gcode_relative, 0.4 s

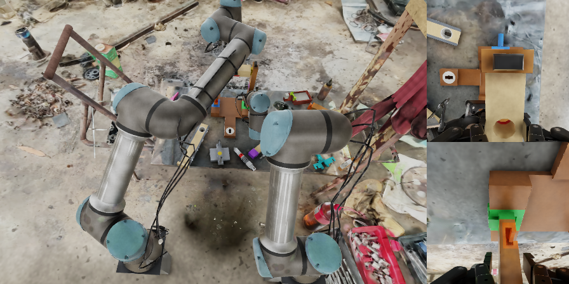R 743 -109 103, 74 4 -67, -2 100 3, 43. L 746 -21 271, 0 -16 -99, 100 1 0, 45. Camera -135 47 1015, 54 1 -84, 6 -100 2

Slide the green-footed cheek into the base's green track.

T1 G91 G1 X-0.9 Y2.8 Z0.2 A3.6 B0.3 C3.5 S42.8
T2 G91 G1 X0.0 Y0.0 Z0.0 A0.0 B0.0 C0.0 S5.2
